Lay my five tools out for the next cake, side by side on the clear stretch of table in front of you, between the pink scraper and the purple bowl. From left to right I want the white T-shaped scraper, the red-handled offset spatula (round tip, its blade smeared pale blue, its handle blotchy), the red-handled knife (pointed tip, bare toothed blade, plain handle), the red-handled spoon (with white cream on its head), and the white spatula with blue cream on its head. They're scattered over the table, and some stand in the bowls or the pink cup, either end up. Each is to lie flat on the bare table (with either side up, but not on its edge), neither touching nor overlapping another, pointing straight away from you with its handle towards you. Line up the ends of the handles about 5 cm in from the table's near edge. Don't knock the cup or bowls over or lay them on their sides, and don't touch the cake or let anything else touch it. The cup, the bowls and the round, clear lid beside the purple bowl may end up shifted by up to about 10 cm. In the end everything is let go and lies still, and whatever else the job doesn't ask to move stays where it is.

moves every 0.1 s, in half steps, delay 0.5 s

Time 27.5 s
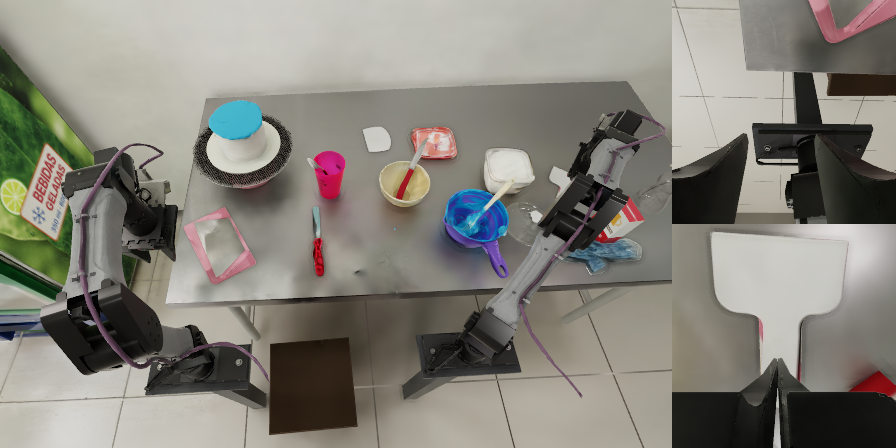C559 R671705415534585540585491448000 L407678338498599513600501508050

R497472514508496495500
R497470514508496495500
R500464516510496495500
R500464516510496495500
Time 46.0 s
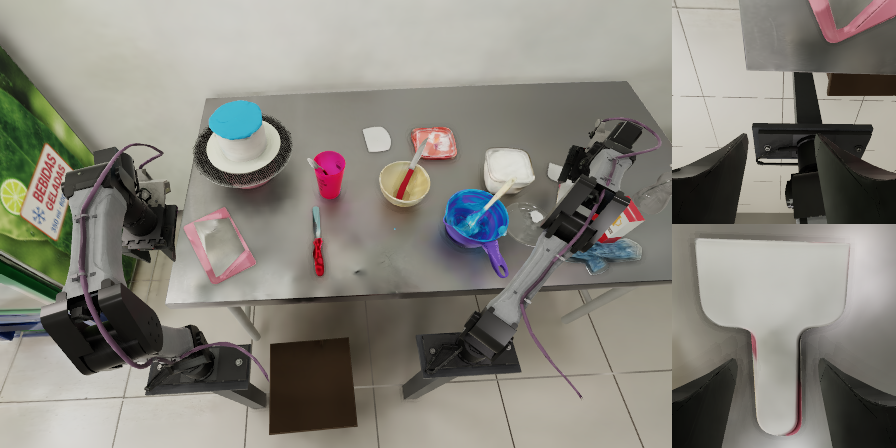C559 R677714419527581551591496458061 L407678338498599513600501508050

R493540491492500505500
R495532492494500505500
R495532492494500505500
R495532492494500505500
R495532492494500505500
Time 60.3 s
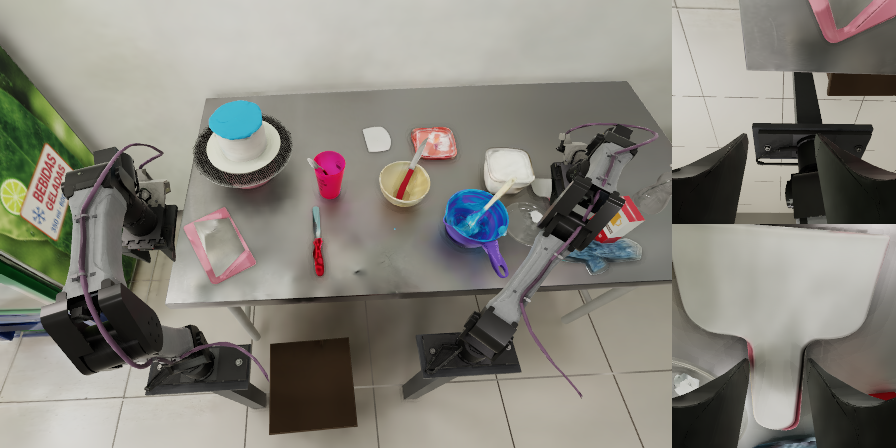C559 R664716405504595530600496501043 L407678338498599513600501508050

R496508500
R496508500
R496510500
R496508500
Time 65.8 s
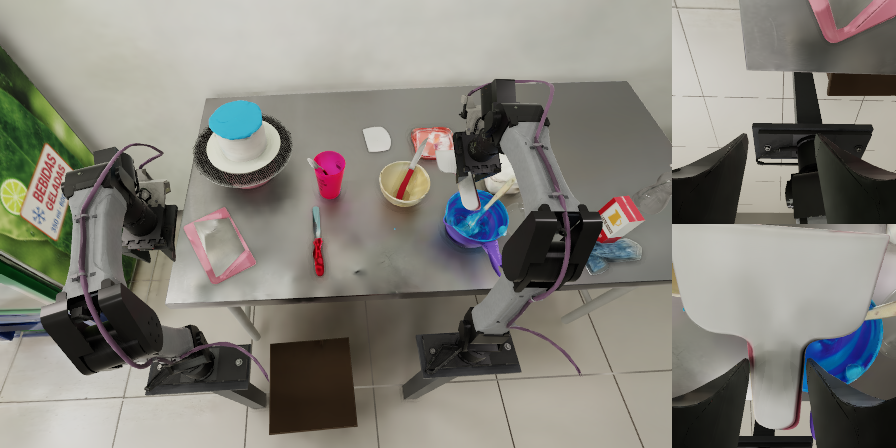C559 R580674391499592539600498507043 L407678338498599513600501508050

R442504457500506496490
R463500469500506496490
R467500467502508496490
R460502464501508494490
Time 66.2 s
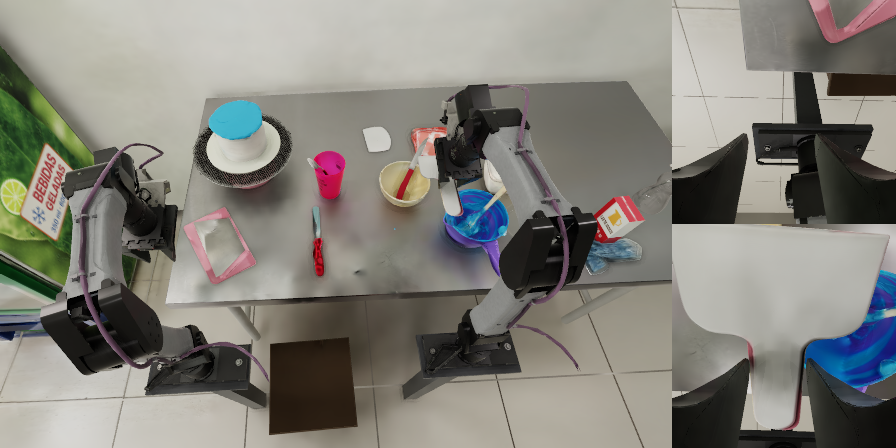C559 R568676386497593537600500509043 L407678338498599513600501508050

R443502455502506496490
R467500467502506496490
R471500471502508496490
R463500469503508494490
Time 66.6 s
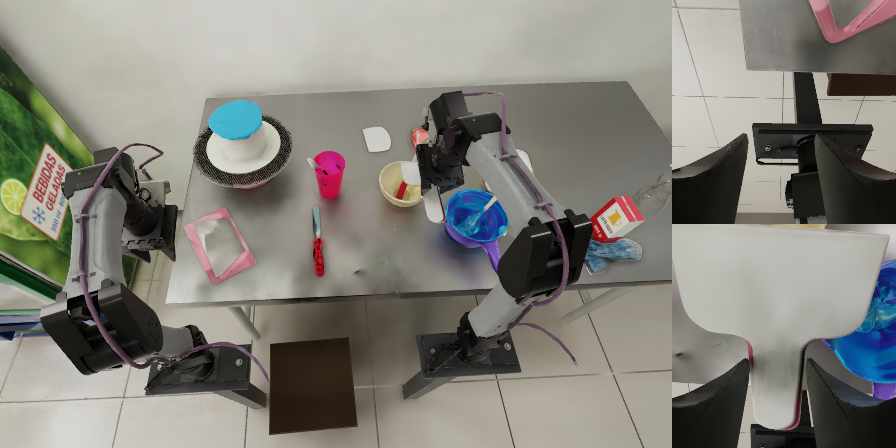C559 R558676383495593536599501510043 L407678338498599513600501508050

R444500463504506496490
R465500475504508496490
R468504485503510494490
R459508490503510492490
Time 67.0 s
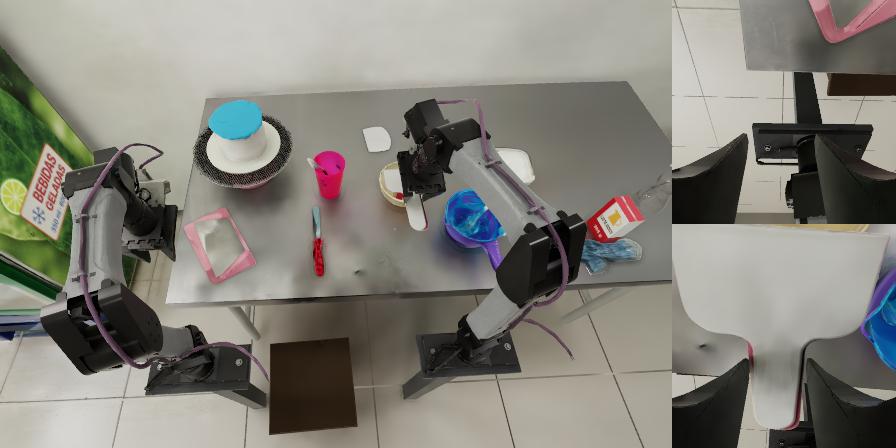C559 R548677378493593535599503512043 L407678338498599513600501508050

R437510490501506492490
R456506500503508494490
R456504506506508495490
R449504509508508495490
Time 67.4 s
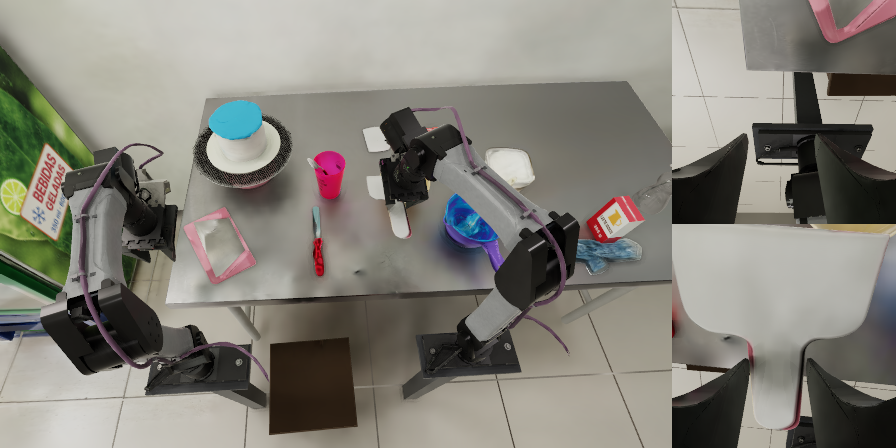C559 R537677373492593536599504513043 L407678338498599513600501508050

R430508507506506495490
R452508507505508493490
R454510506505508493490
R449508509506508495490
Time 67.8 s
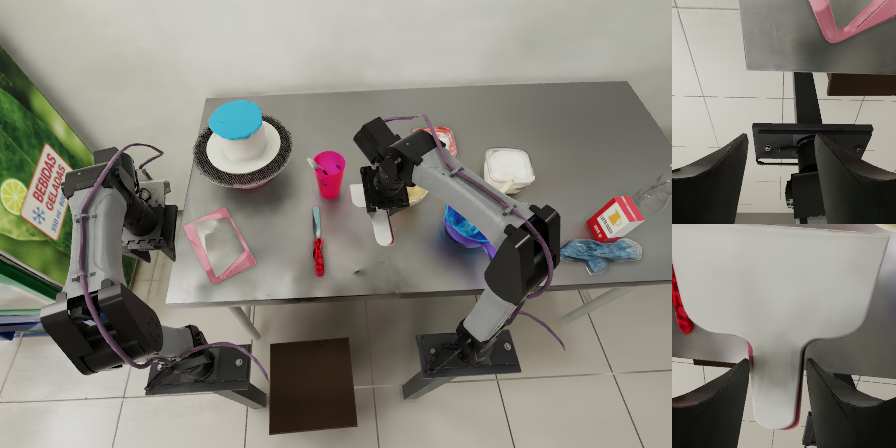C559 R526679369492594533599503514043 L407678338498599513600501508050

R430512507506508497490
R454512506506508495490
R453512511506508495490
R445508515508508497490
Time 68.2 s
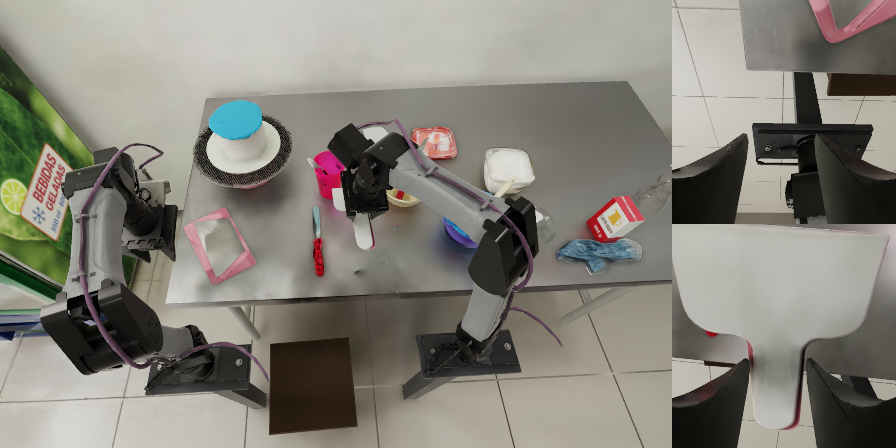C559 R515682367493594532599503514043 L407678338498599513600501508050

R445506517508508499490
R445512515506508499490
R442512520506508499490
R432514523508508501490
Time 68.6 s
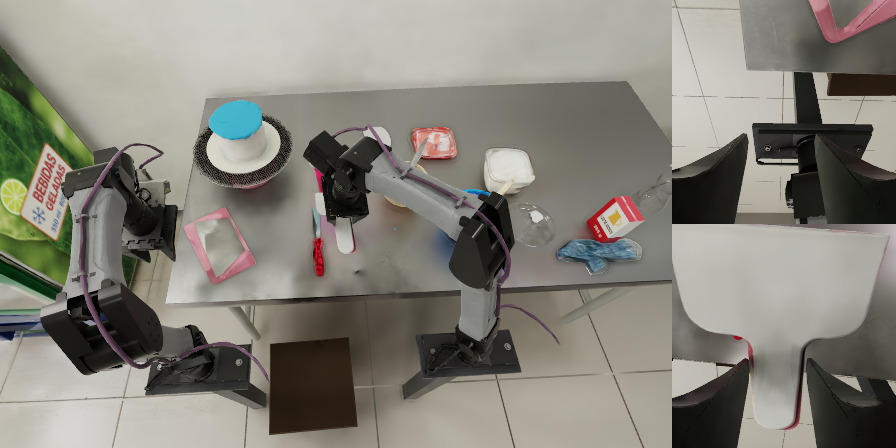C559 R506684366493595530599503514043 L407678338498599513600501508050

R428520519508508499490
R431530515506508499490
R431538515508508499490
R457530514508506497490
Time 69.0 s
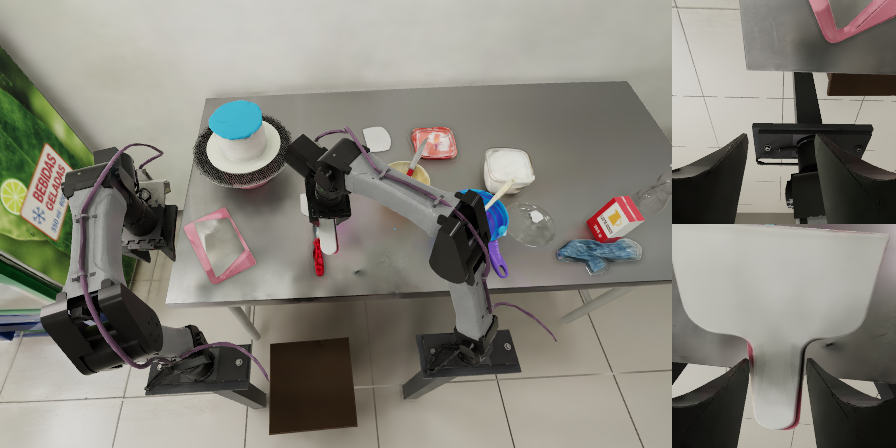C559 R492686367490595531599506512043 L407678338498599513600501508050

R461538510508506495490
R459544510508504495490
R451554509508504495490
R454570502507504493490
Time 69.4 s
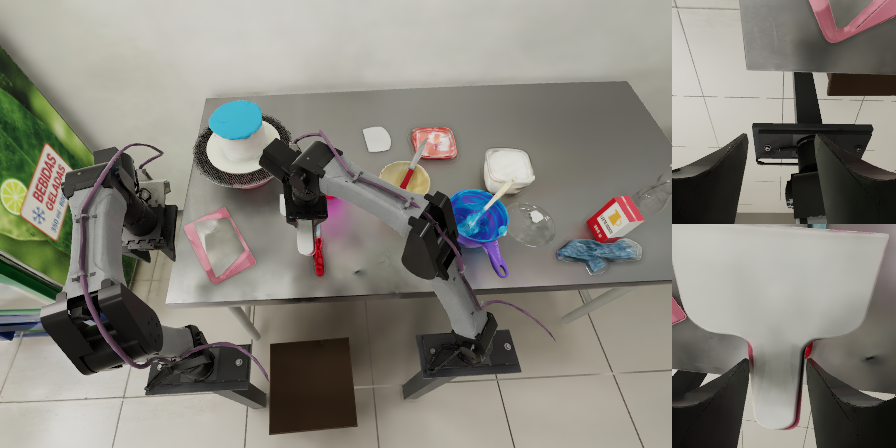C559 R481690367488594531599508511043 L407678338498599513600501508050

R462574504507504491490
R471560509507504493490
R483552514507504493490
R493544515507504493490
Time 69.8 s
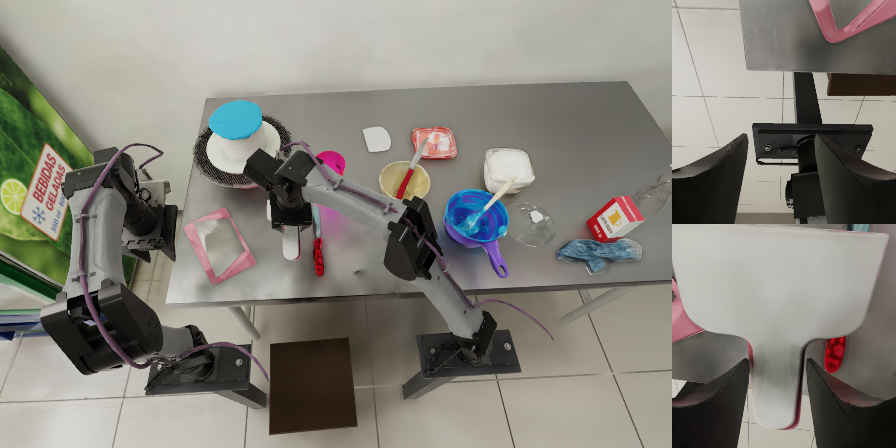C559 R472697366488594531599509511043 L407678338498599513600501508050

R497540514507504491490
R501540512507502491490
R503538512507502489490
R507532513507502491490
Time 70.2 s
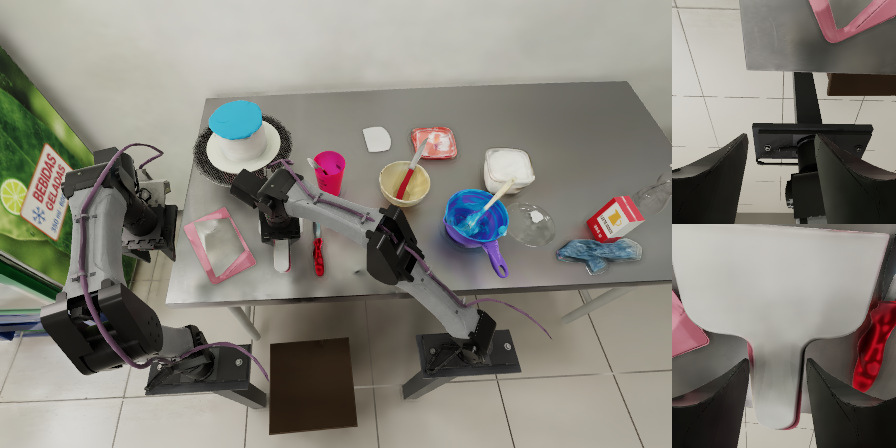C559 R467709363492596528599505512043 L407678338498599513600501508050

R507532513507502489490
R509530513507502489490
R509534513507502489490
R509530511507502489490
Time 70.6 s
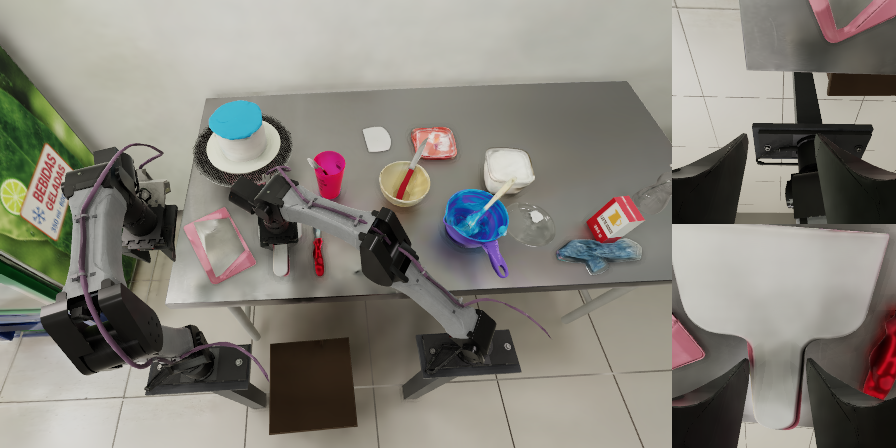C559 R466714363493596527599504512043 L407678338498599513600501508050

R509522511507502491490
R507516513507502493490
R507512513507502493490
R507512513507502493490
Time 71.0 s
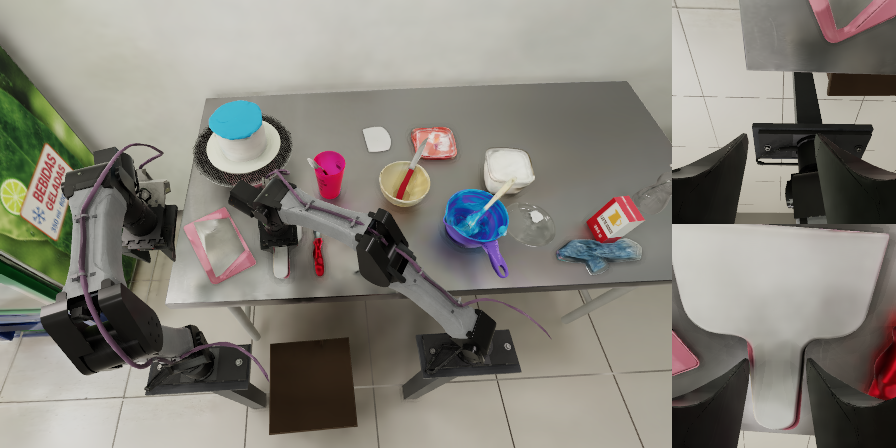C559 R466717363495596526599502512043 L407678338498599513600501508050

R507512513507502493490
R507512513507502493490
R505508512508502495490
R505502510506502497490
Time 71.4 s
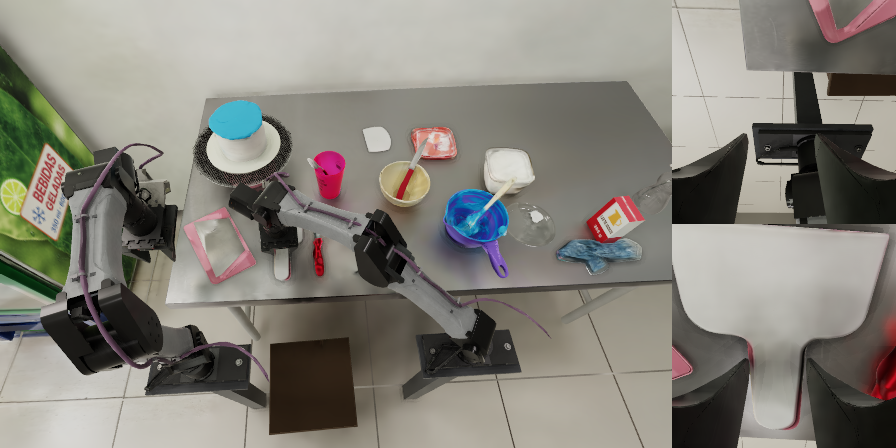C559 R467718363496596526599501512043 L407678338498599513600501508050

R503498506
hold
hold
hold
hold
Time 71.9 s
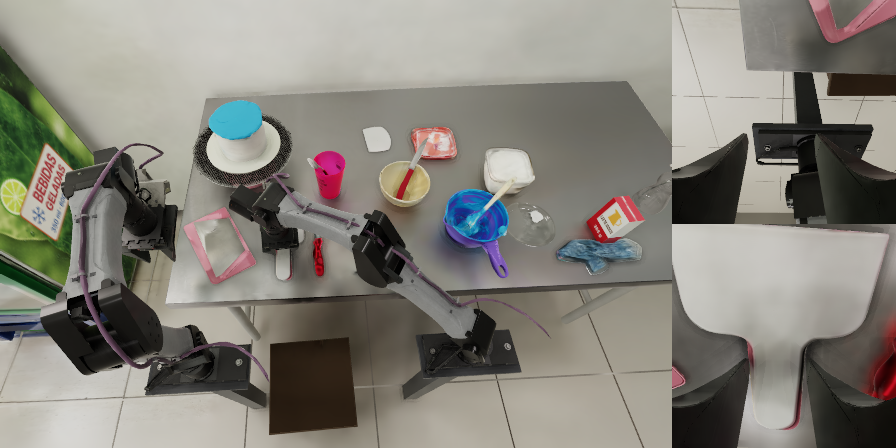C559 R467720364499596529599498511043 L407678338498599513600501508050

R500500500500500500518
R500500498500500500519
R500500498500500500516
hold
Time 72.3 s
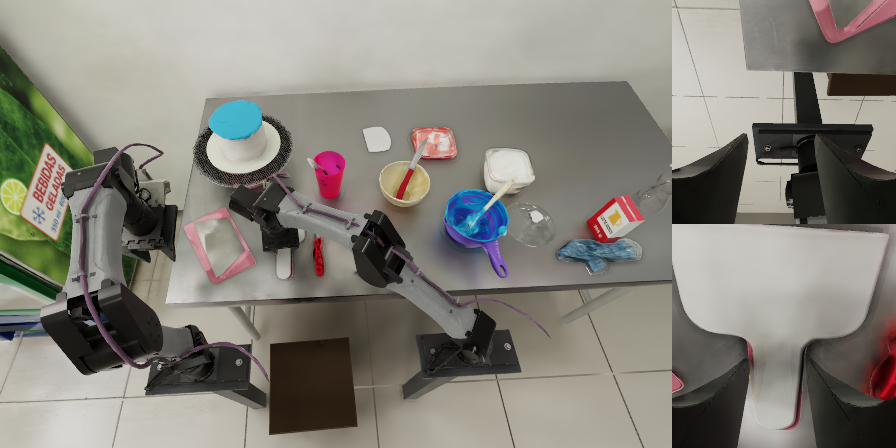C559 R468720365499595530599498510043 L407678338498599513600501508050

hold
hold
hold
R498482502500500504500
R496464502503500508500
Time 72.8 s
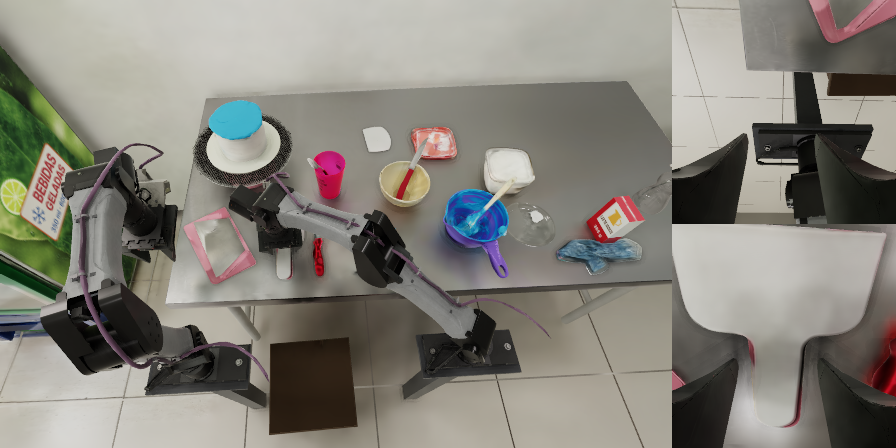C559 R467720365499595530599498510060 L407678338498599513600501508050

R490436505505500512500
R488404505510500517500
R489368513513496527500
R494338519513494533500
R507340527513488535500
R521362532511482531500
R538396535507476525500
